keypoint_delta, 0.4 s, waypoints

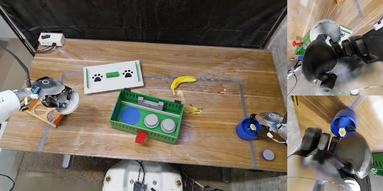R 524 955 321, -1 100 2, -6 2 -100, 27, tips -28 -143 239, -26 -180 240, -7 -144 142, 13 -146 137, 32 -150 128. L -321 789 378, 17 98 -4, 23 0 97, 13, tips -30 157 228, -32 179 230, -12 153 144, 5 159 133, 24 162 123. Camera 1038, 0 89 46, 100 0 0

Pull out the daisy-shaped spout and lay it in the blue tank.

R501514500496500475499498529t500500500i500500500 L500500500497500487503500513t500500500
